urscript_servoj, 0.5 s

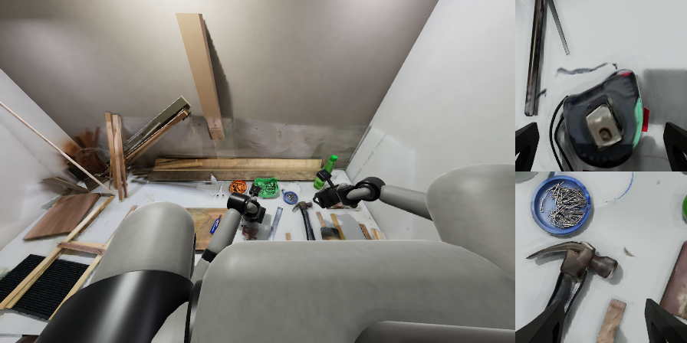R joints -11 73 -38 -126 63 36 15, 432 -220 125, 46 21 -86, 43 -90 0, 56. L joints 21 19 -21 -131 7 80 7, 400 90 50, 36 -12 -92, -35 -94 -1, 87. Torso joints 709. Base. Camera 63 61 677, 70 0 -72, 0 -100 0
servoj([-0.2007, 1.2818, -0.6661, -2.1933, 1.0992, 0.6311, 0.2646]) # right
rq_move(97) # right
servoj([0.3640, 0.3242, -0.3627, -2.2810, 0.1217, 1.4044, 0.1160]) # left
rq_move(9) # left
set_torso([0.709])
set_base([0.000, 0.000, 0.0000])

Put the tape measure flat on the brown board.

rq_move(95) # right
servoj([0.3644, 0.3096, -0.3627, -2.2229, 0.1117, 1.3743, 0.1160]) # left
rq_move(6) # left
set_base([0.000, 0.000, -0.0005])
